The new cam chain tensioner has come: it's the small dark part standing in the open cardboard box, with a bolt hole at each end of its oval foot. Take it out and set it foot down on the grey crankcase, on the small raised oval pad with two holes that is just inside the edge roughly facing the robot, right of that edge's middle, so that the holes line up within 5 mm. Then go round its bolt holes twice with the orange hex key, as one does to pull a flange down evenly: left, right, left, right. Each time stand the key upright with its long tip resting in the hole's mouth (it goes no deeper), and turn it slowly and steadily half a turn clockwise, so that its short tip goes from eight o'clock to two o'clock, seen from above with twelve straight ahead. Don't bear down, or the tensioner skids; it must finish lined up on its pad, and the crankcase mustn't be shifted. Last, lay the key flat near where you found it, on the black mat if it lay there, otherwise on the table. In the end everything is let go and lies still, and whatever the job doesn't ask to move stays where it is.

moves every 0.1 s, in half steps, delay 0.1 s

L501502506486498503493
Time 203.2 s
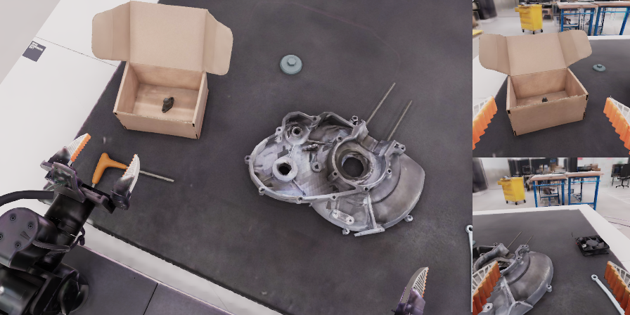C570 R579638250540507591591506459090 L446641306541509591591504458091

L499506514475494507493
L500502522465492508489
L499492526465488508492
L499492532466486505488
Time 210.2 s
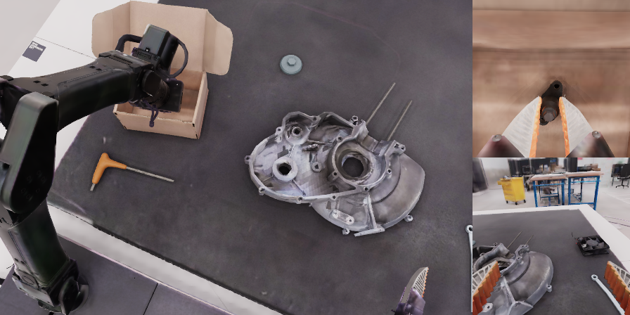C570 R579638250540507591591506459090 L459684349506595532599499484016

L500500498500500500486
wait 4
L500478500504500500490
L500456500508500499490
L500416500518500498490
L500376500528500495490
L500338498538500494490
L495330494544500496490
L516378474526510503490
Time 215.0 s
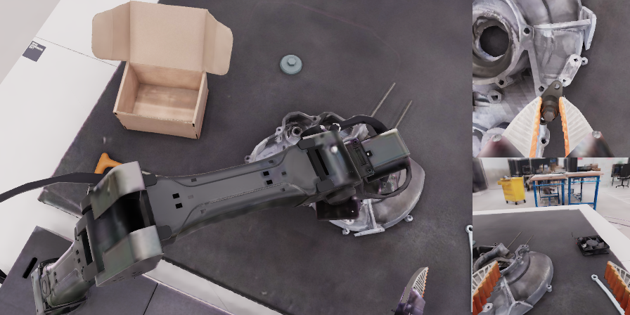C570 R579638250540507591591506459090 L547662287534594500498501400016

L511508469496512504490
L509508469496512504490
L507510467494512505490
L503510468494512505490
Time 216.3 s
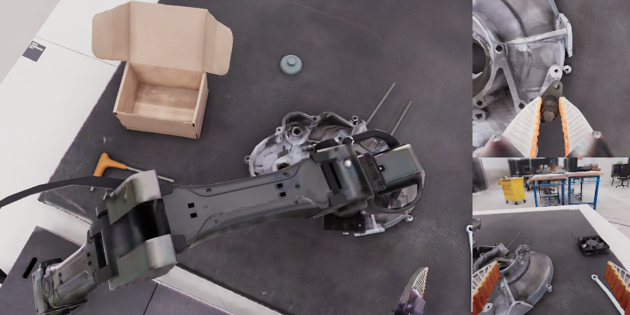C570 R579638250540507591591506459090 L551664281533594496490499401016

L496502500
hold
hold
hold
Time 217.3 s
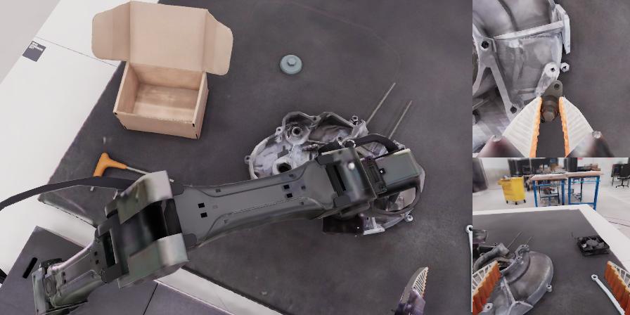C570 R579638250540507591591506459090 L550668281529595494489497401016

L520514504501500494490
L522514504501500492490
L522512504501500492490
L522508504501500492490
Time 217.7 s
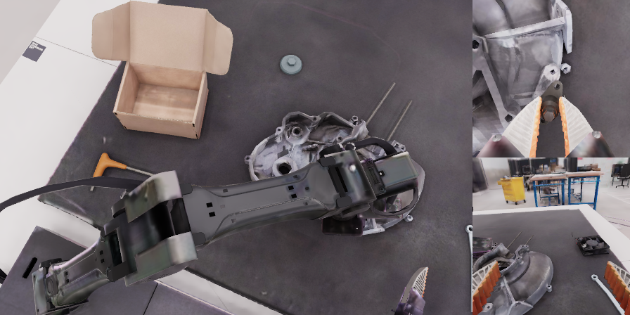C570 R579638250540507591591506459090 L551672281528596494489497401016

L520508504501500492490
L519508504501500492490
L519506504501500492490
L515506505503500494490
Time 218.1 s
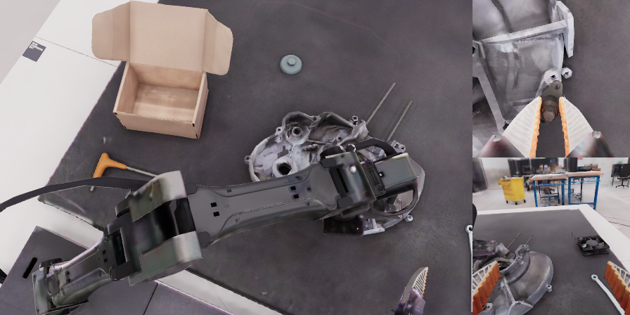C570 R579638250540507591591506459090 L552673281529595493489497401016

L512506503501500494490
L510506503
L510504503
L508504503
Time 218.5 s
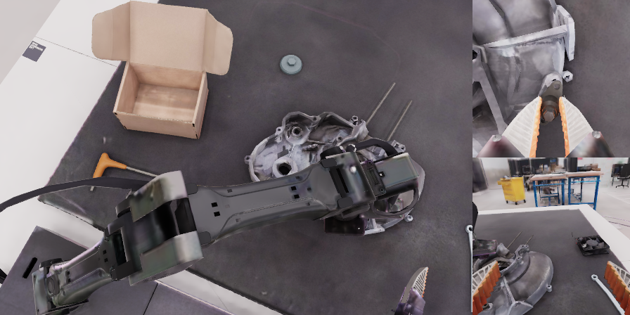C570 R579638250540507591591506459090 L553673281530595494489497401016

L506506501
L506506501
L502508500
L500504500
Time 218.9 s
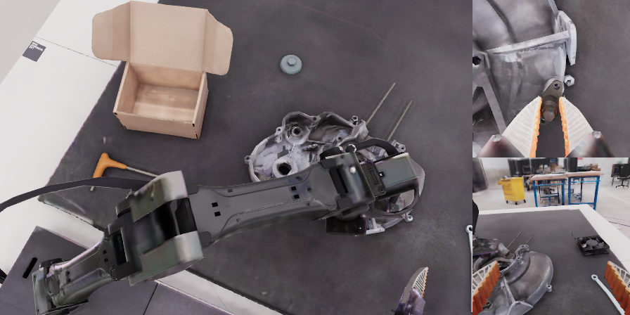C570 R579638250540507591591506459090 L554673281532595494489498401016

L498504500
hold
hold
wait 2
L498500500500500502526
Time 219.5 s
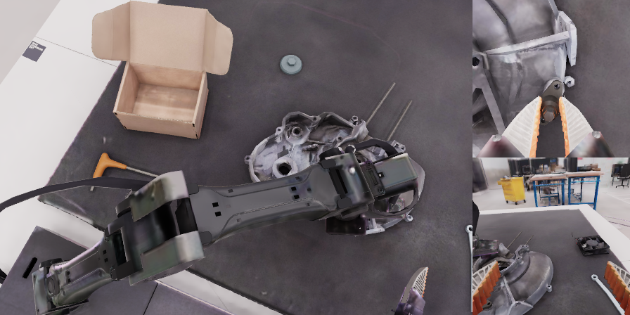C570 R579638250540507591591506459090 L554674281532594494489498401016

L498500500500500502526
L498500500500500502521
hold
hold
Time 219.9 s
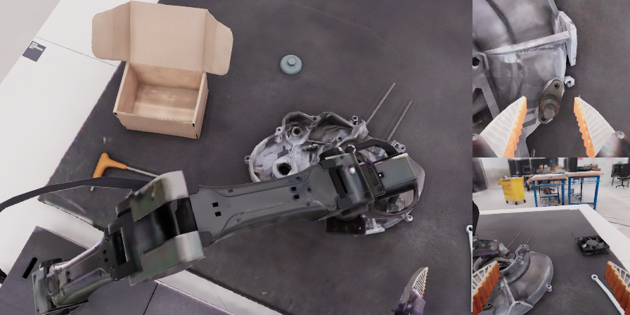C570 R579638250540507591591506459090 L554674281532594494489498401040

hold
hold
hold
L500494500
L500496500
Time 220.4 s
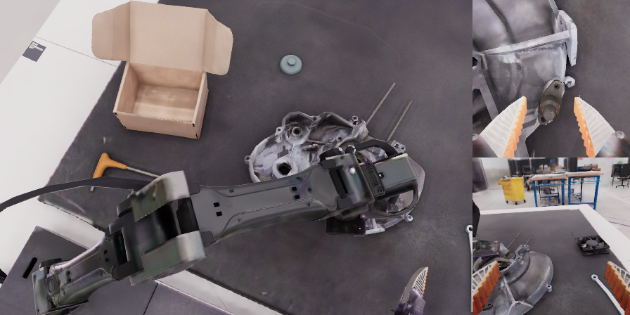C570 R579638250540507591591506459090 L554674281532595494489498401040

hold
hold
L500482500
L500466500
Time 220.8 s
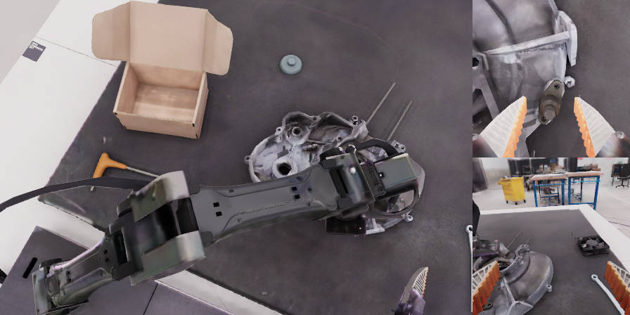C570 R579638250540507591591506459090 L554674281532595494489498401040

L500438500
L496420498
L465442508501502508500
L429474515502506516500
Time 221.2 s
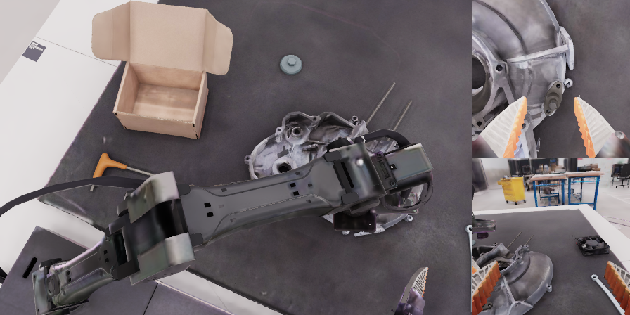C570 R579638250540507591591506459090 L556664282535594495488499401040

L398502522502508524500
L420488520504506516500
L427466529507506507500
L425458530506506503500
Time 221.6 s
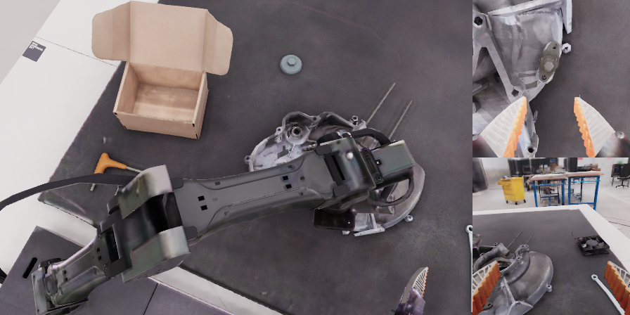C570 R579638250540507591591506459090 L545668283522597492485495401040

L406466529507508507500
L431468529506506503500
L431470529508506503500
L424476528507506505500
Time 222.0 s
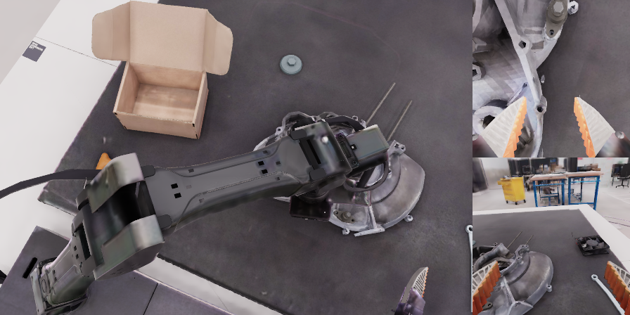C570 R579638250540507591591506459090 L534667286518598492482495402040

L406480528507506507500
L432474527506504503500
L430474527508504501495
L424476526508506501495
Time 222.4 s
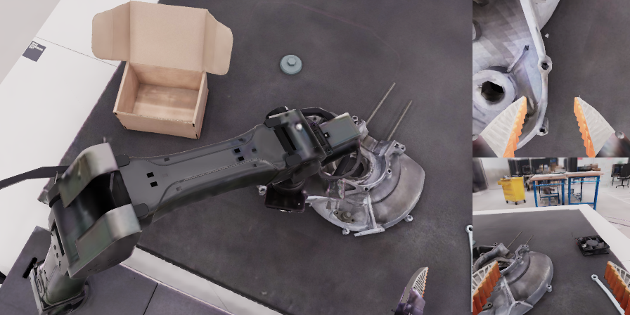C570 R579638250540507591591506459090 L523667290513599492480494402039

L406482526507506505500
L434478527508504499500
L437480528508502499500
L428484523508504499500
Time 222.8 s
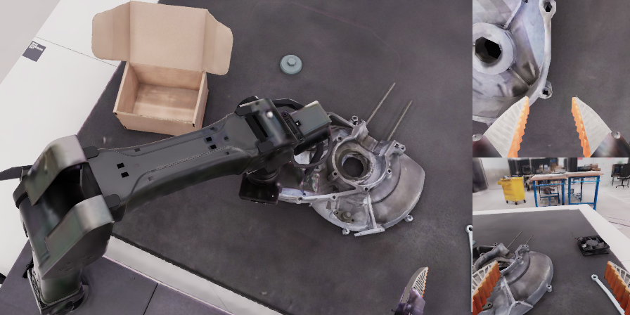C570 R579638250540507591591506459090 L512667293508599491479493403036

L412488525508504501500
L434484525508502497500
L437484528510504497500
L432488525510504497500
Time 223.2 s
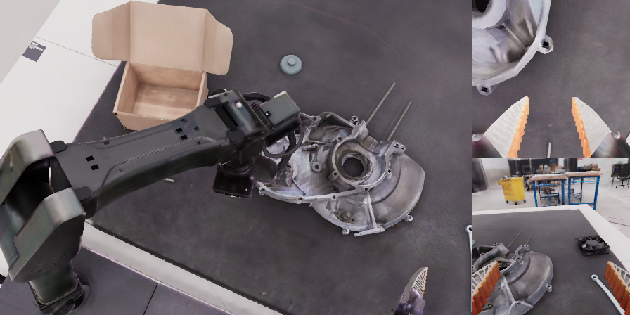C570 R579638250540507591591506459090 L500667296506599491478492403036

L412494523508504499500
L434488523508502499500
L436490523510504497495
L430494521510506499495
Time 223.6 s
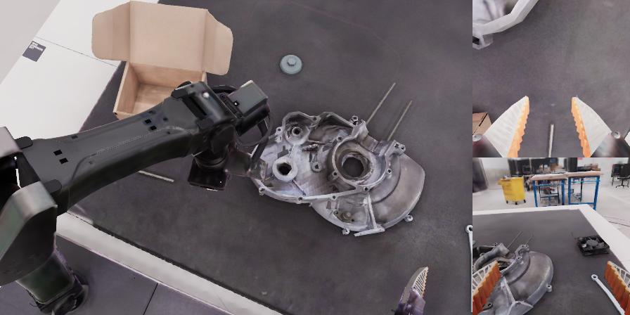C570 R579638250540507591591506459090 L490668298504600491478492403036

L409498517508504501500
L432492519510502499500
L434492519510504499500
L429496517510506499500
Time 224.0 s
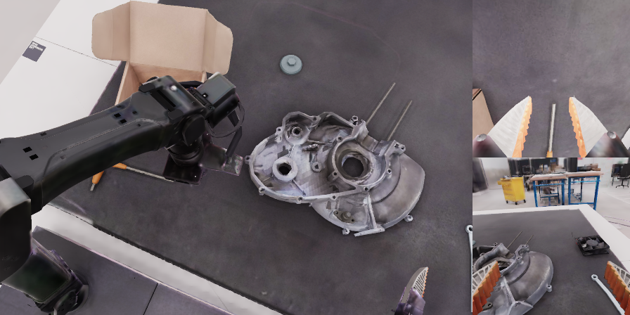C570 R579638250540507591591506459090 L478669302503600492478493403032

L411500517508506501500
L429498515508502501500
L431496513510504501500
L427500511510506501500
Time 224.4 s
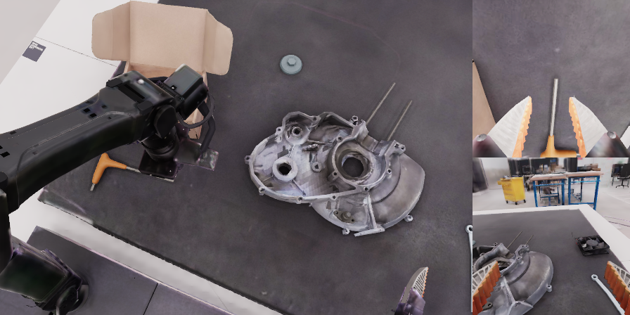C570 R579638250540507591591506459090 L468670304502600492478493403032

L416500508508506501500
L429498511510504501500
L442496508510506501500
L450498503508506501500
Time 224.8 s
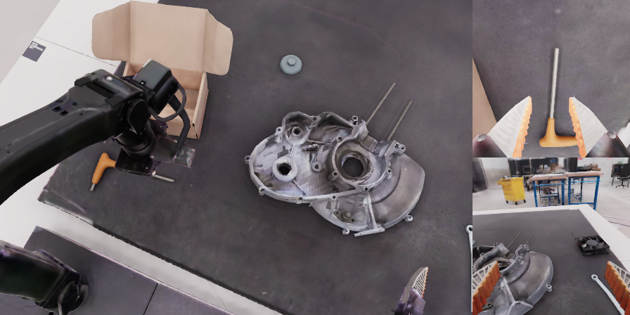C570 R579638250540507591591506459090 L457671306501600494477494403032

L450498501506506501500
L452498501506502503500
L460498498506504503500
L468496497506504501500
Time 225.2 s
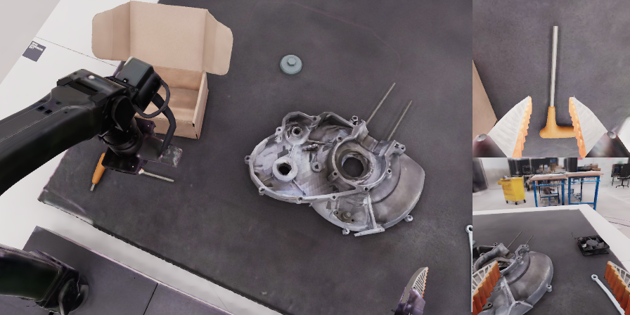C570 R579638250540507591591506459090 L451671307501600494475494403032

L468496497506502501500
L468496497506500501500
L469498495506500501500
L469498495506500503500
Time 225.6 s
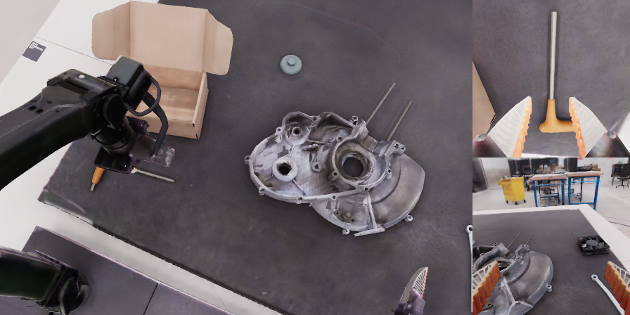C570 R579638250540507591591506459090 L448671307500600494474495404032

L476496496506500501500
L481496496506500501500
L485494495506500501500
L489494493506500501500
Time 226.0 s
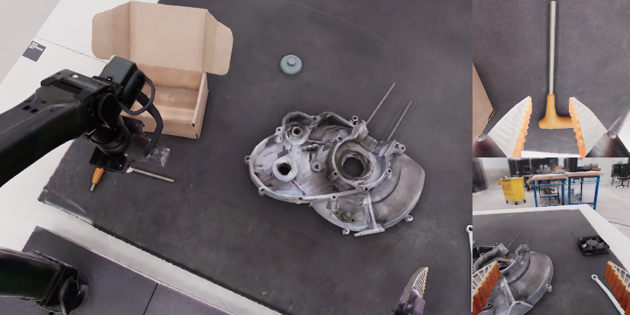C570 R579638250540507591591506459090 L446672308500600495474495404032

L489496493506500501500
L489496493506500501500
L489496495
L494498499
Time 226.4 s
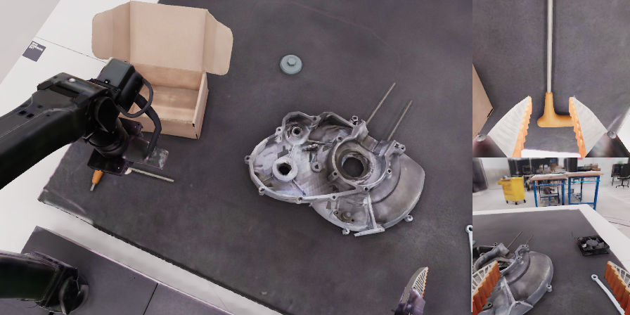C570 R579638250540507591591506459090 L445671307500600496473497404032

L496500500
hold
hold
hold
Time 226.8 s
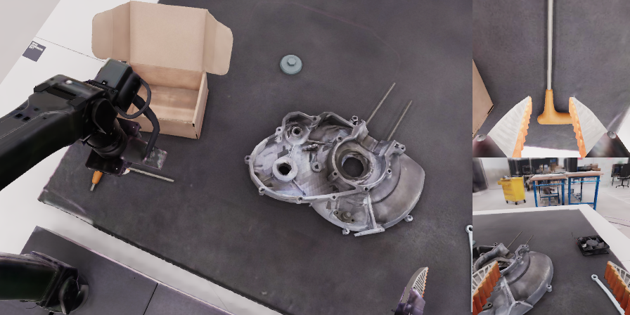C570 R579638250540507591591506459090 L445671307499600498473498404032

L502526500500500500495
L502548502500502500495
L504560504
L507546507
L507542509
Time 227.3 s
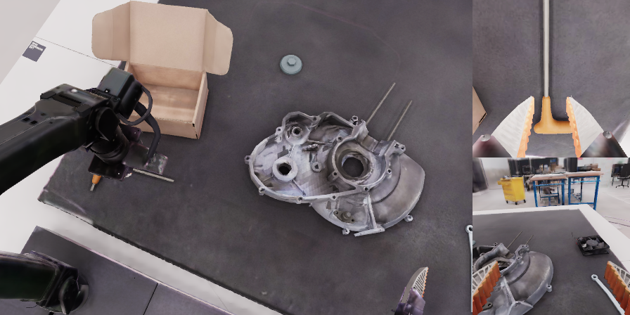C570 R579638250540507591591506459090 L444676306499600498473498404027

L507538507
L504542504
L504540500
L504536502
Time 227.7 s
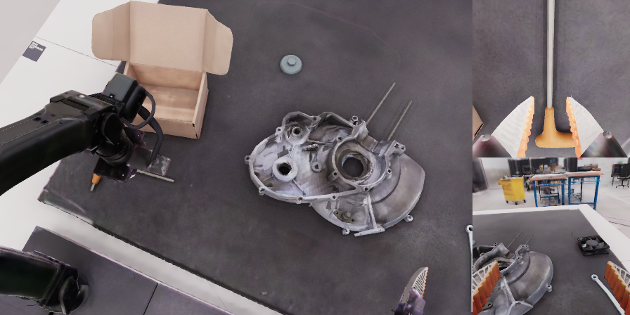C570 R579638250540507591591506459090 L445681307500600499473499404027

L504532502
L504532500
L502532498
L502528498
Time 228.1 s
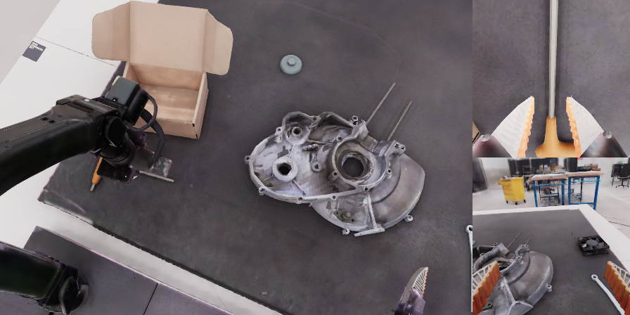C570 R579638250540507591591506459090 L445684308500600500473500404027

L502522498
L502518498
L502516496
L501514492494502503500
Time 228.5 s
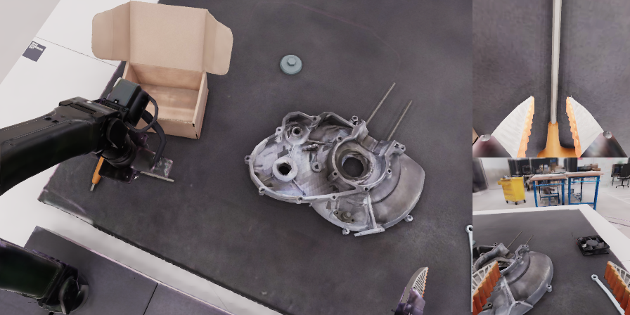C570 R579638250540507591591506459090 L445685308500600500473500404027

L501514492494502503500
L501514492492502503500
L499512494494502503500
L500506496
